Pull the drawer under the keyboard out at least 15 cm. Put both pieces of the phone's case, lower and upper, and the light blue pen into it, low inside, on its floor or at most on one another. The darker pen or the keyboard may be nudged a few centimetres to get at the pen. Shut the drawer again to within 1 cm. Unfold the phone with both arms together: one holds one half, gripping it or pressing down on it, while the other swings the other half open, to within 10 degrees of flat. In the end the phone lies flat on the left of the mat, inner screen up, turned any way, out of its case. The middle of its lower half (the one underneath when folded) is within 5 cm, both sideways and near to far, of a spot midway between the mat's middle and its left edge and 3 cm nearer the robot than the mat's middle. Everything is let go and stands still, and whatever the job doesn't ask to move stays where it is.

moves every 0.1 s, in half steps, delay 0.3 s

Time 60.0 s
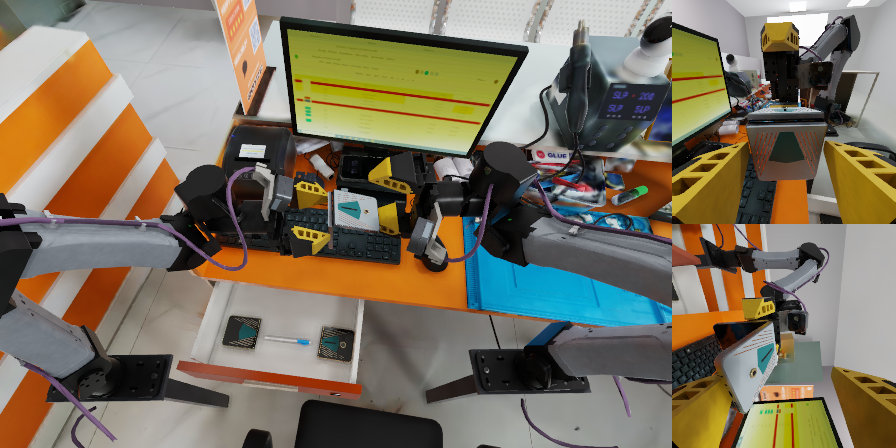C559 R512605325400498499502400504093 L498619324600501501501498400070

R454448496
R449462503
R447486510491502498500
R449504518489506496500
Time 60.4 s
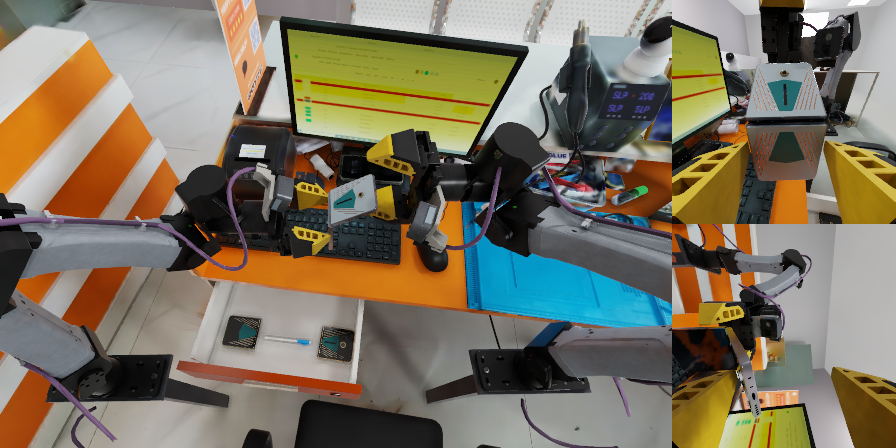C559 R507592323400492495508400499093 L498619324600501501501498400070

R455518520488506494500
R460522521488506494500
R472522521490506494500
R479522517491506496500
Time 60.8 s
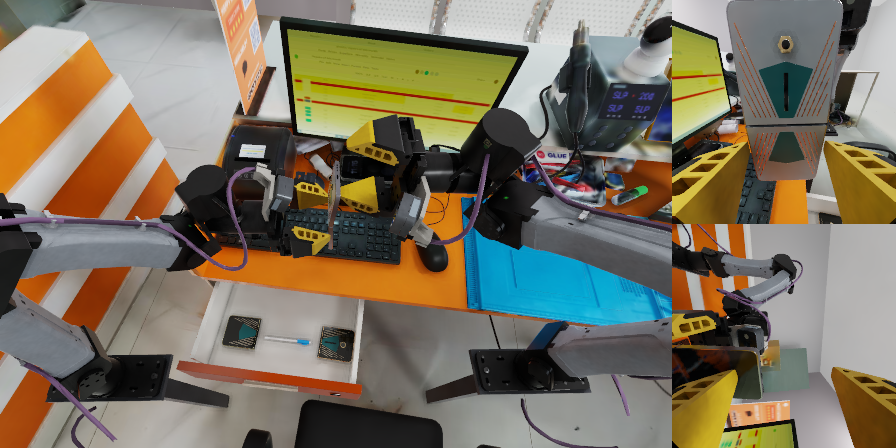C559 R500587322401491494509400498093 L498619324600501500501498400070

R482522512493504495500 L503498495
R482522512493502495500 L503498495
R499524513493502495500 L503498495
R515522513493502495500 L503498495
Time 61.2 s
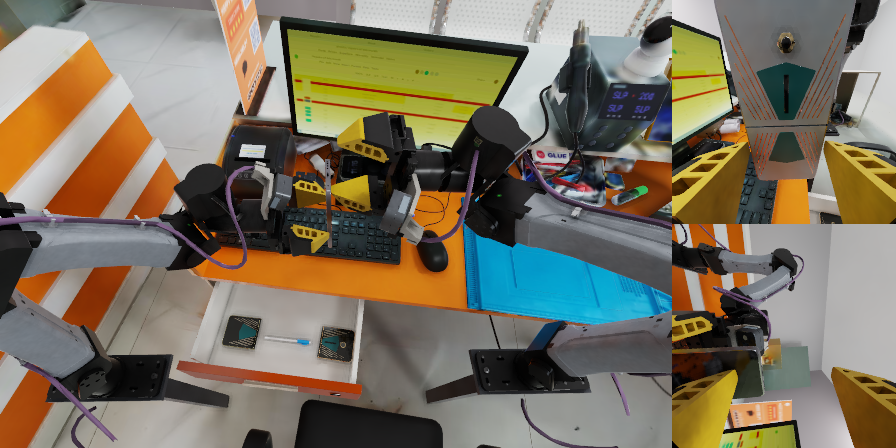C559 R499587323400491496509400499093 L497619325600501501501498400070

R529536512468502495500 L503498495
R539548510443500492500 L503498495
R536564506406496490500
R527560502384494493500 L495498507
R518558496368494497500 L496498509
R514558497360496499500 L496498509
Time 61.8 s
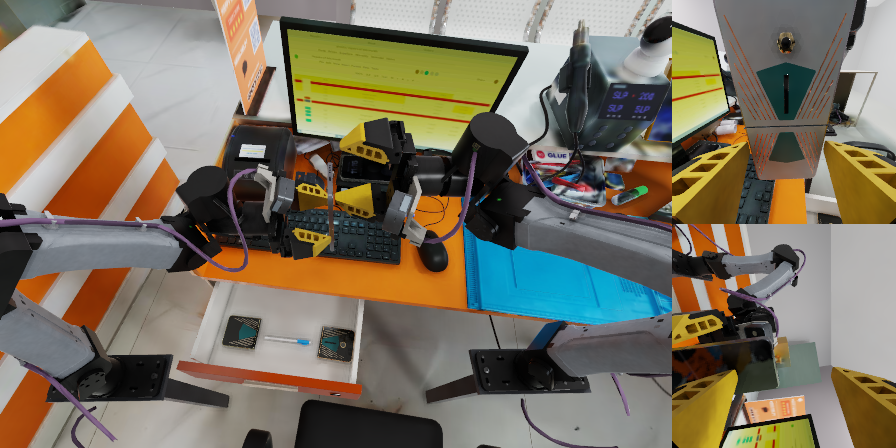C559 R501594324400495499504402521093 L498619323600501499499498400070

R510558498359498501500 L497500507
R507560503359500501500 L499500504
R506558507373502500500
R504554509387502499500 L499502504
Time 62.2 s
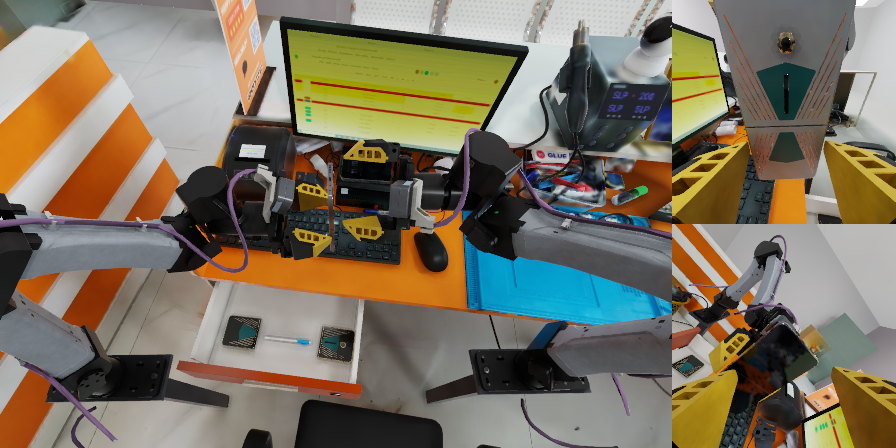C559 R503602323400498499500435576093 L498619323600500499499499400070

R503540505416502500500
R505530503439502501500
R505522503462502502500
R504518501478502503500
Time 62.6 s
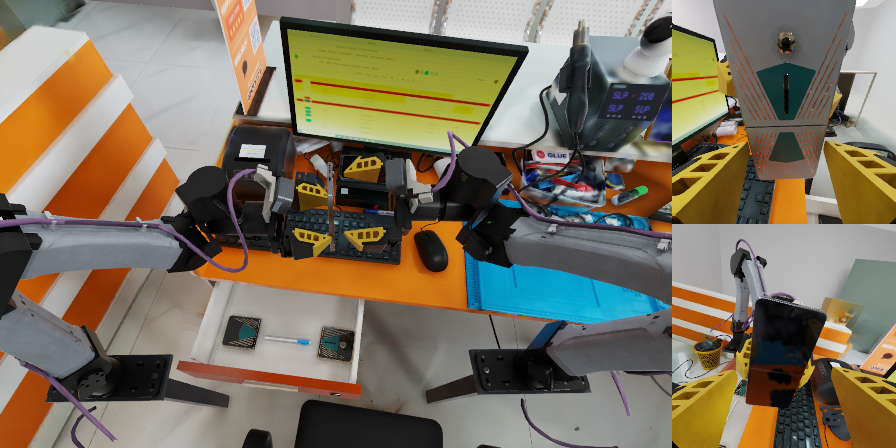C559 R503609324400501501501486599093 L498619323600500500500499400070

R504516501488500503500
R504516501492500502500
R504516501
R504516499
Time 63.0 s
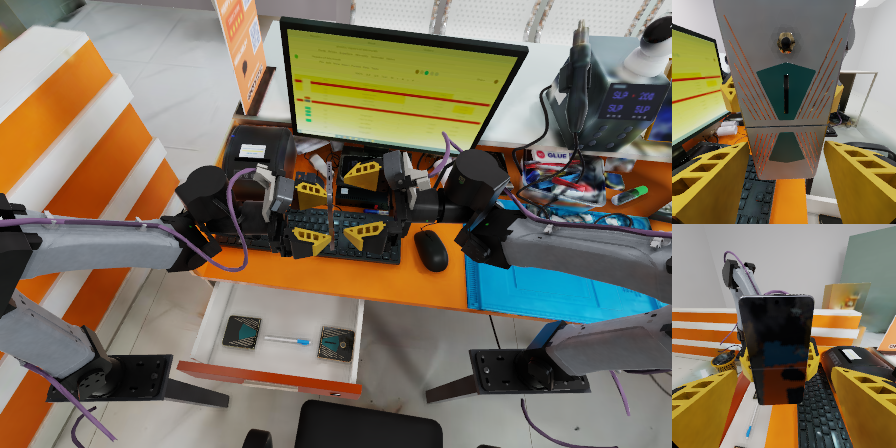C559 R503610325400501502502500600093 L498619323600500500500499400070

R504512499
R504504501
R502498502
hold
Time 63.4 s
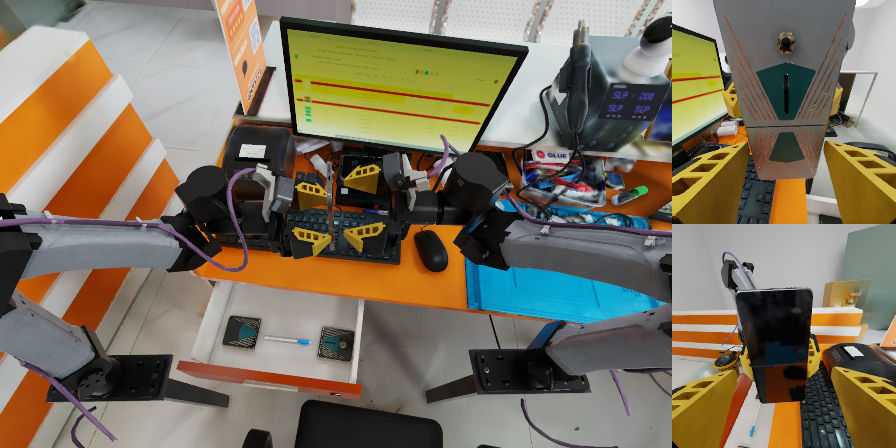C559 R503612325400501502502503600093 L498619324600500500500499400070

hold
hold
R502504498
hold
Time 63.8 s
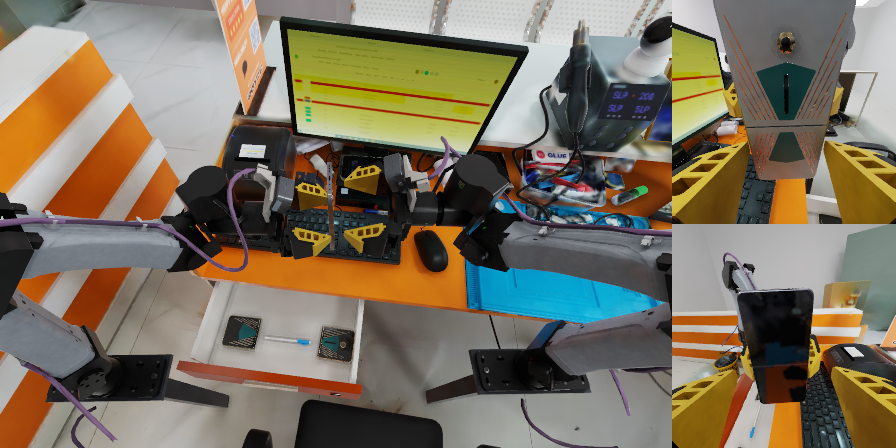C559 R503611324400500502502502600093 L498619324600500500500499400070

hold
hold
hold
R487498497500496500500
R472496494500492500500
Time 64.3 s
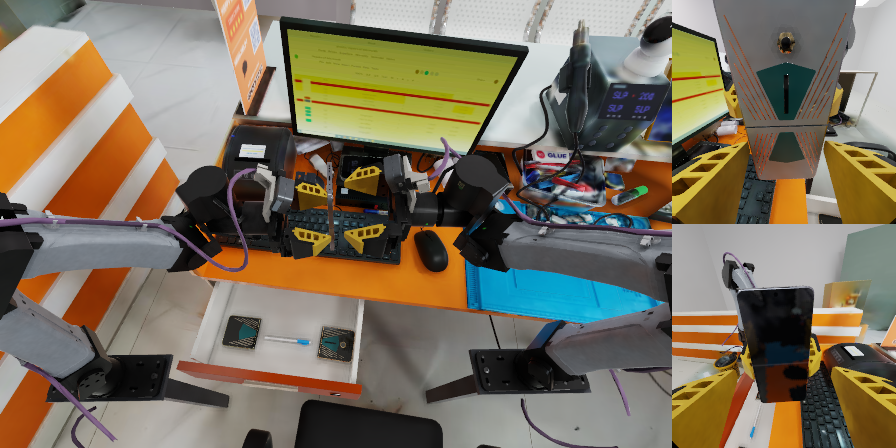C559 R503612324400500502502503600093 L498619324600500500500499400070

R462494496502492500500
R456484496503490503500
R467474499505494505500
R482474502505496505500
R490472502505498505500
R490472502505498505500
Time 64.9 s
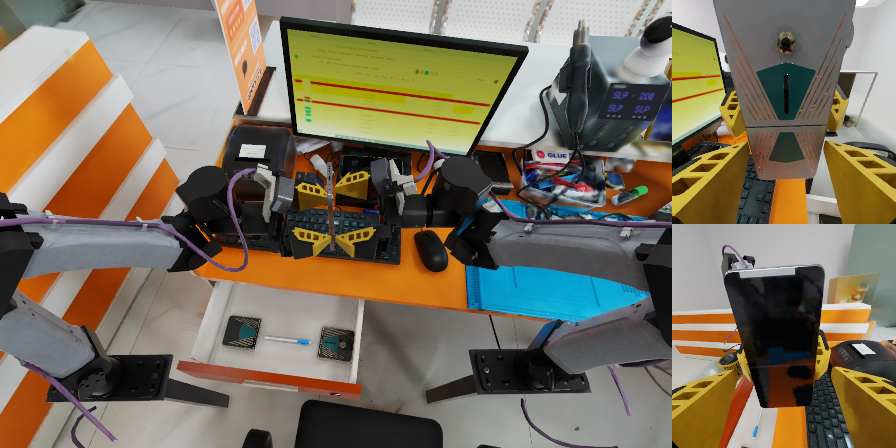C559 R498615324400502498498505600093 L498619324600500500500499400070

R492472502505498505500
R492474502505498505500
R494480501
R496490499
R497496497
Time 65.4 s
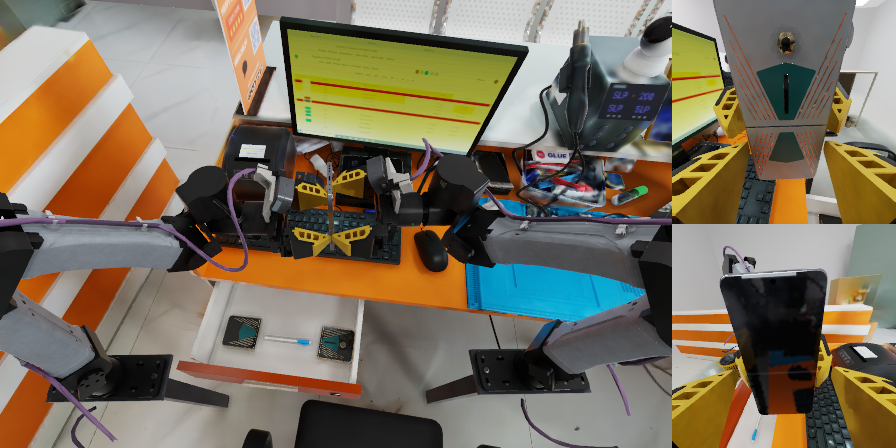C559 R497613324400501498498503600093 L498619324600500500500499400070

hold
hold
hold
hold
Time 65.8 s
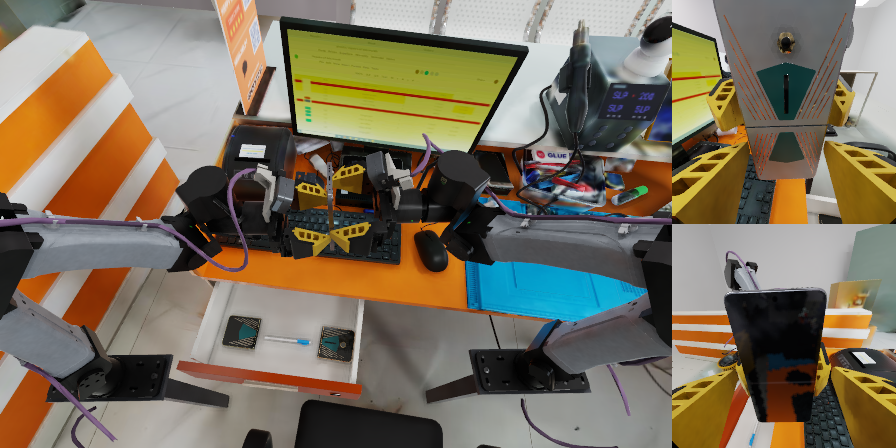C559 R497611324400500497497502600093 L498619324600500500500499400070

R500502502500500500464
R500502502500502500464
R500502502500502500482
R501502504500502500488
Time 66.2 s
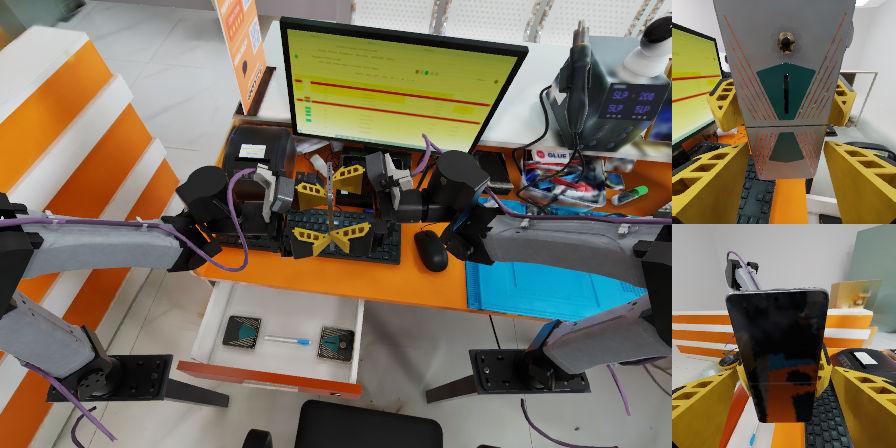C559 R497611324400500497497502600076 L498619324600500500500499400070

R500502502500502500488
R500502502500502500488
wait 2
L500498498500500500524
L500500498500500500524
L500502498500500500517
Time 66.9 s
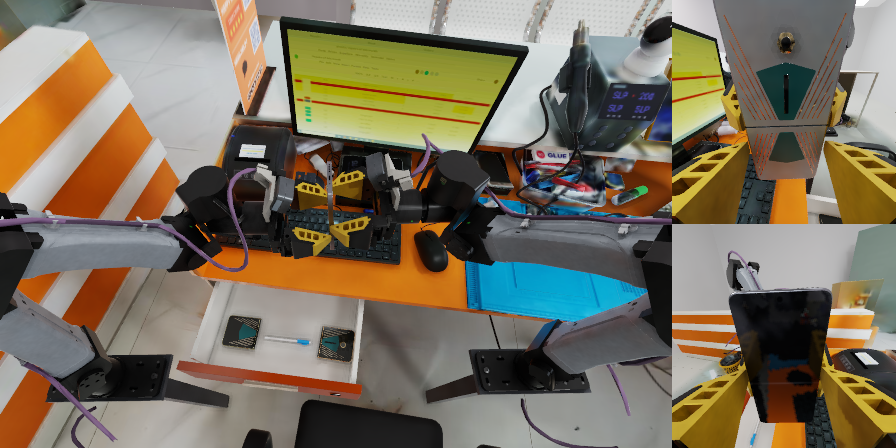C559 R497611324400500496496502600070 L498619324600500500500499400070

R502496500 L500506498
R502496500 L500508498
R502496500 L500510498
R502496500 L483510498497498505500
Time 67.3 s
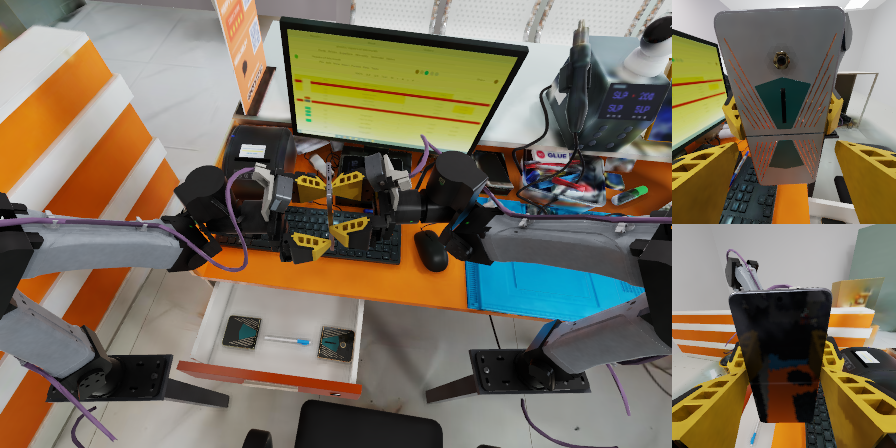C559 R497612324400500496496503600070 L498618324600498500500500400092

R502496498 L467510499497494505500
R516496498502502502490 L444518486492488508500
R531496499502506502490 L422528472488482511500
R562502500505516497490 L431556431478476521500
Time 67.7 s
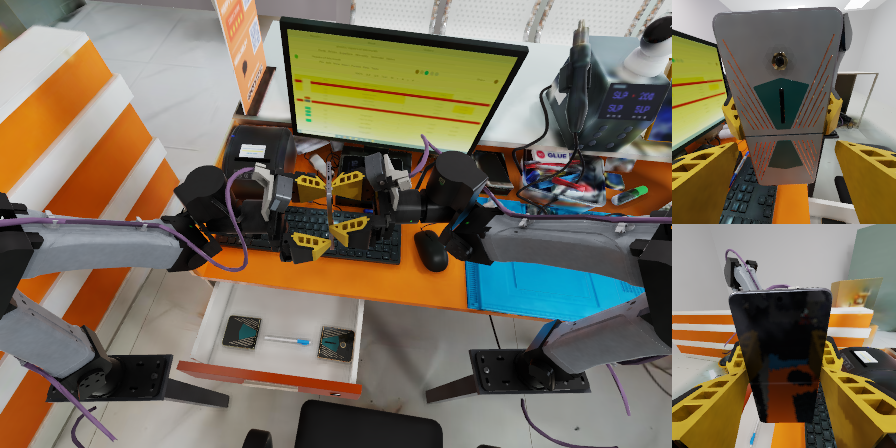C559 R497612324400500497497503600070 L497617324600498501501500400092

R585496503513524495490 L446580406468470532500
R616508513527540484490 L460608384464470541500
R633532519537550471490 L463624379466470549500
R644560519542556458490 L457638391473468555500
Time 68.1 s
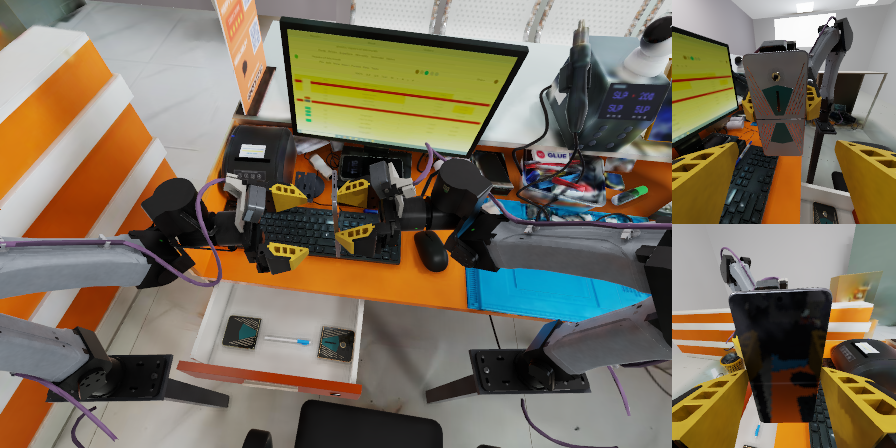C559 R503615322400503501501504600070 L487619315600502509509496400092

R648580522543558445490 L450646396483468561500
R649592524543558435490 L445648400496474566500
R653600523539556428490 L439648401508476570500
R654604519533552419490 L436646406526482572500
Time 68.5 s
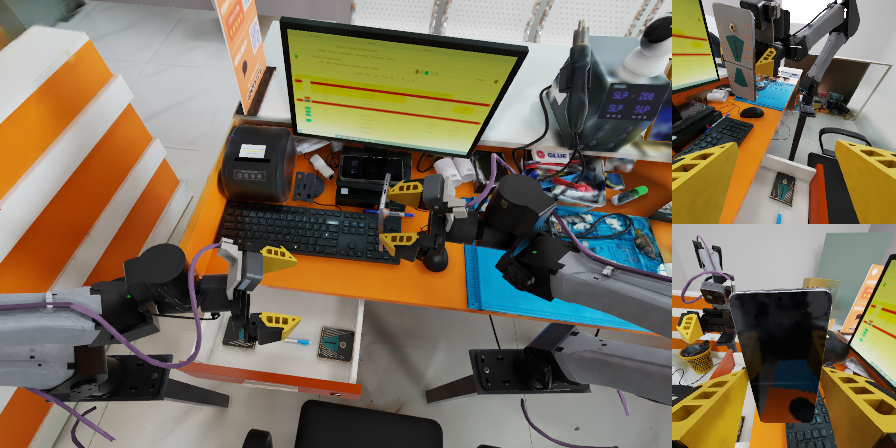C559 R522617324404510526524485596070 L485629292598519511513488402092

R657608516525550412490 L430644409541486575500
R658608510509544404490 L435640431564486576500
R659608505494540399490 L445626449580486572500
R653602498467528399490 L459606481591484559460
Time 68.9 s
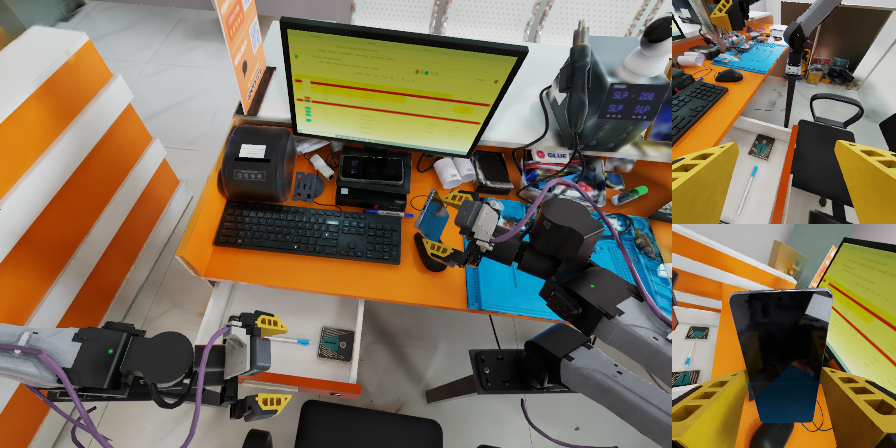C559 R548628328427529561543451576070 L479648265587549510512500401092

R646580494451520402490 L462594506595486548460
R630558493438506414490 L464588531599486541460
R616552486430498424490 L466580540601490537460
R604556479422490438490 L473574543599494531460
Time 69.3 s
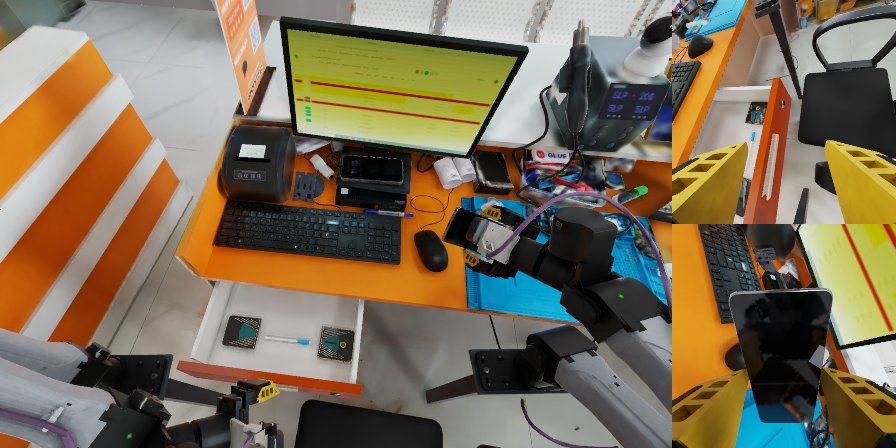C559 R572643331464563568532440573070 L475668251567568531502539408053

R596558472419486449490 L473568545601498529477
R581566469426484463490 L475562545600504525500
R564572467435484476490 L475558545599508523500
R539580465452488486490 L476540559591506521500
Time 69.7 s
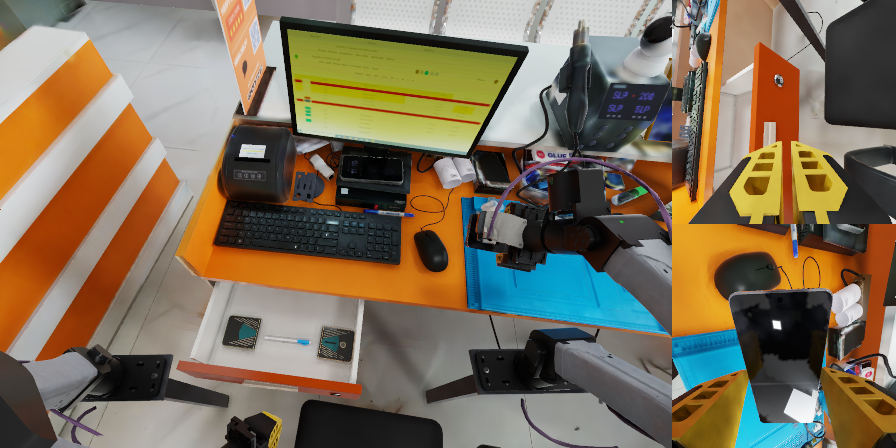C559 R589653332492592538516463592070 L474685251555560558493573432000

R520580469466490493490 L480526568580502519500
R508564474475494499490 L484498582560494513500
R505558476480496500490 L487480587543486511500
R503544479480498502490 L485472589533482509500
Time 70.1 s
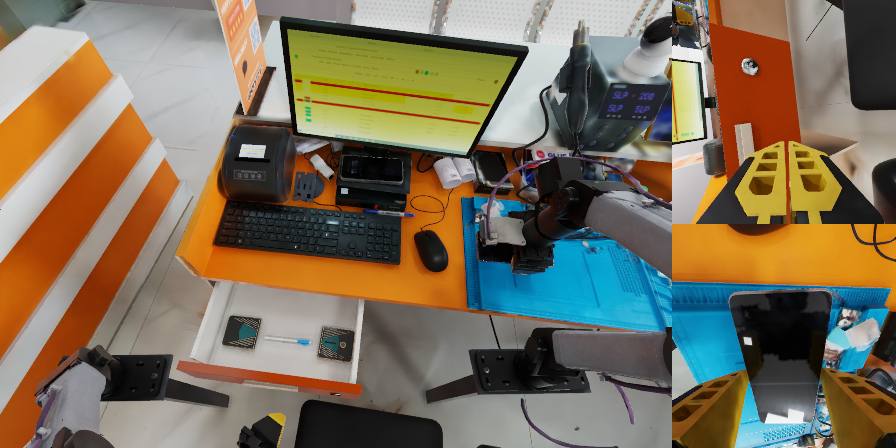C559 R596666331501599514508486599070 L474699254551541575483591462000

R503538479478498503490 L485474581526484508500
R503532475476500503490 L481478572525486511500
R503528475476500503490 L481482570523486511500
R503516477482500502490 L482482586521478510500
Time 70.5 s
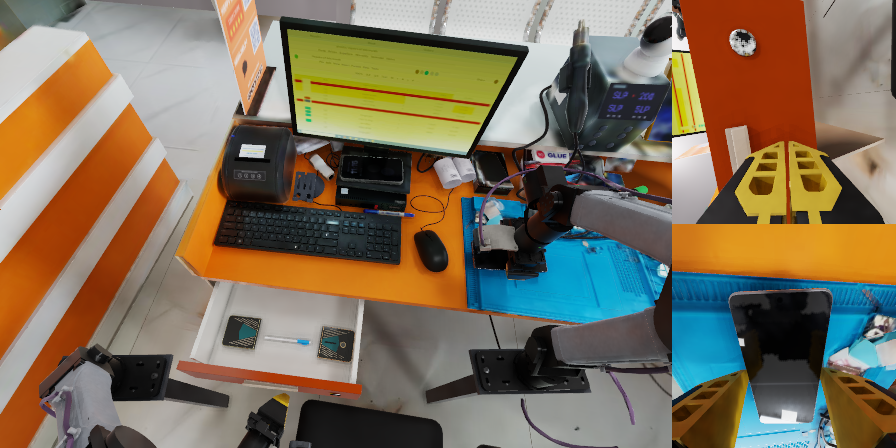C559 R596673331501600509507491599070 L475699265543535584487594468000

R504506481486500503490 L484482610521468510500
R504504481486500503490 L485482626518462508500
R504504481486500503490 L481482633518458508500
R504504481486500503490 L476484632518460508500
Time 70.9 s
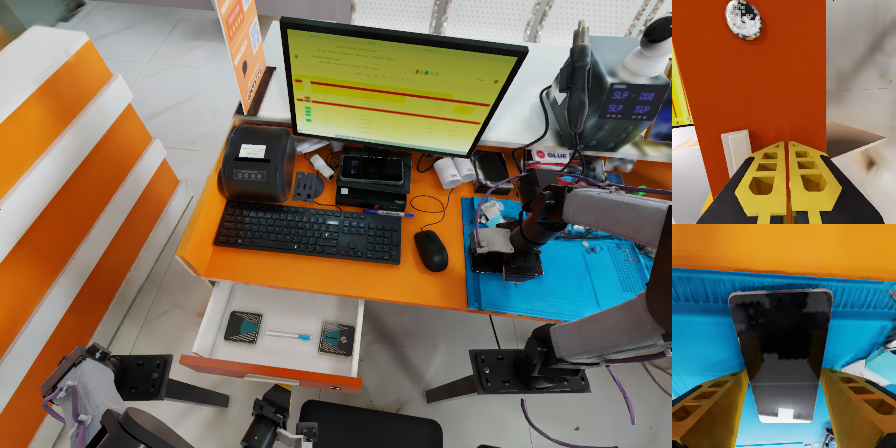C559 R596676331501600504506496600070 L477699273534535587492594466000

R504504481486500503490 L475486627519462510500
R503502479488500503520 L473488615517466511500
R501502477490500500520 L471490607517468513500
R500500480490500500514 L468490587518476514500
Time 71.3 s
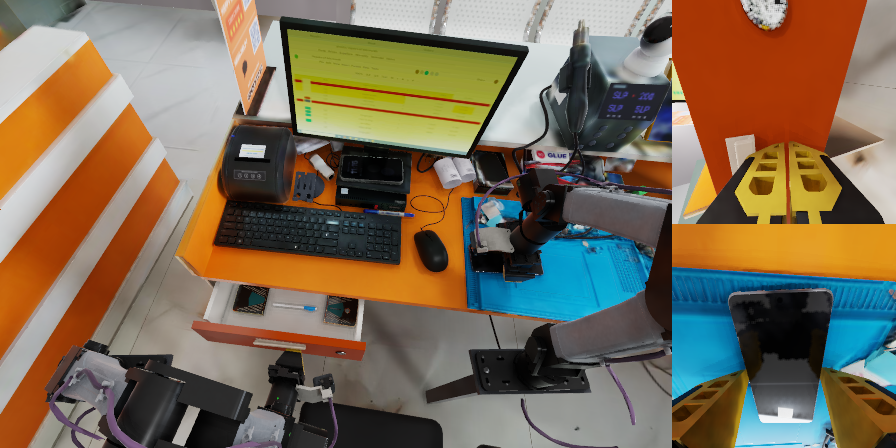C559 R597676331500600504506496600070 L480698291514536592507593463000

R498500482492500500500 L466490569516482517500
R497492486498500500500 L463490555517486519500
R498484492504500501500 L466492551517488519500
R498464498518500500500 L468492550516488517500
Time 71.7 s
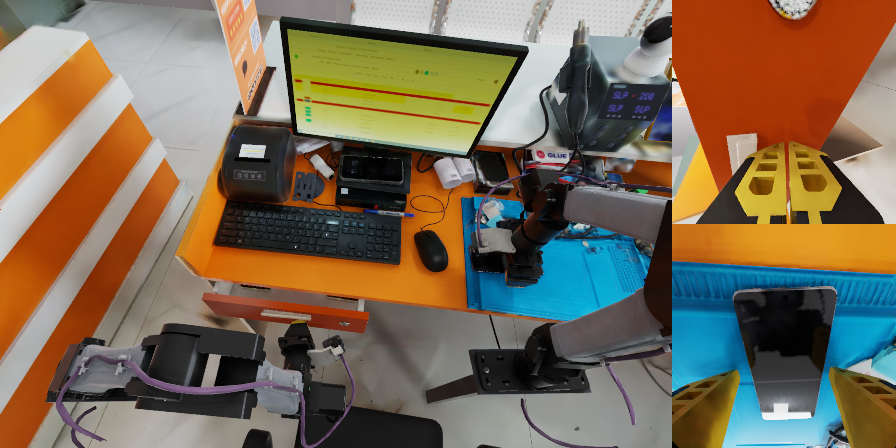C559 R597676329500600501507499600088 L481698305501536593518592465000

R498446500530500497500 L467490553514486517500
R500430498540500497500 L467490553514486517500
R498430492542500497500 L466490549514488517500
R498440490538500498500 L465490537515490519500
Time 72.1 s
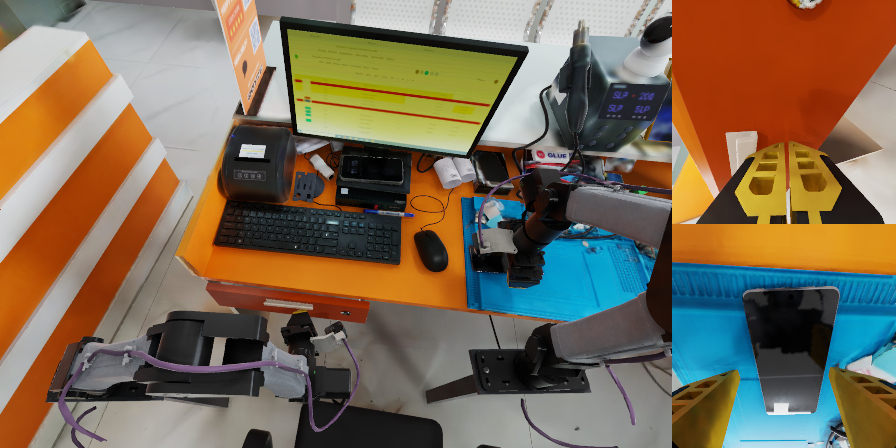C559 R597672330501600507506493600088 L482698310497536593523591466000

R498450492534500498500 L464490524513494522500
R497468495526500498500 L466490520515496521500
R497482497518500500500 L464488520515496521500
R498494498510500500500 L463488510515500523500
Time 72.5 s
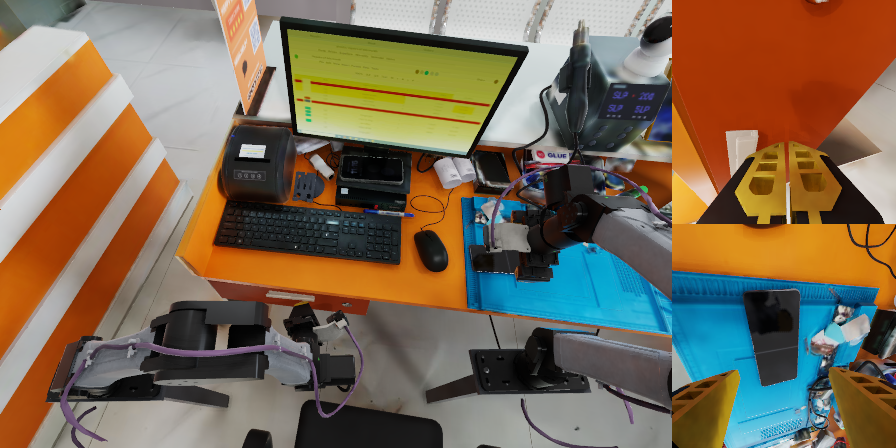C559 R597660330502596529506470595088 L482698313493536593525591467000

R498500500506500501500 L463488498514504524500
R498502500506500501500 L461488472514512528500
R498502502506500501500 L458488450515520531500
R498502502506500501500 L456488434514526534540
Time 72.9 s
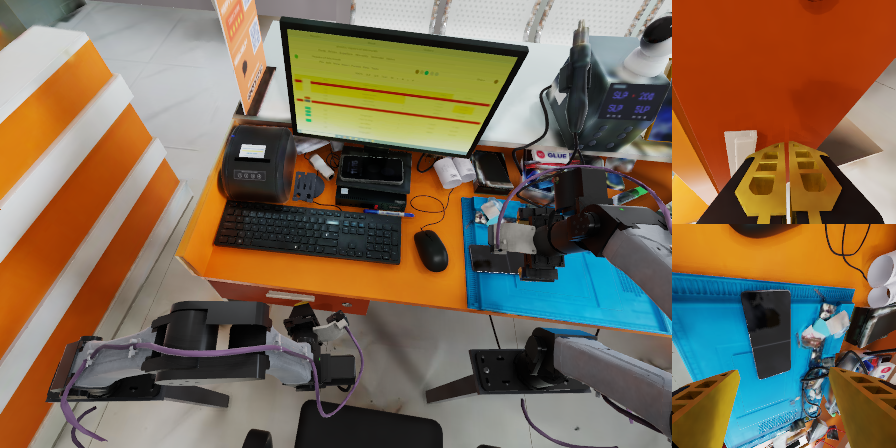C559 R597657329503594534506465594088 L482698313493536593525591467000

R498502502506500501500 L460490423511530532540
R500502502506500501500 L464486442512524526540
R499498504506500499500 L469480462511518522540
R500496508506500499500 L474478483512510518540
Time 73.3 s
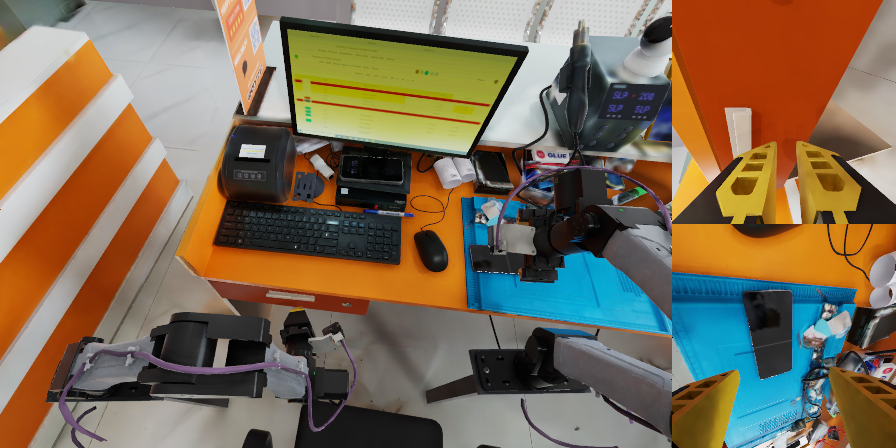C559 R597658328502594534506466594088 L479699305500533594514593467039

R500496510 L476476493511506514526
R500496510 L477476497511506514510
R500498508 L477476497509506514500
R499498506 L477476497509504514500
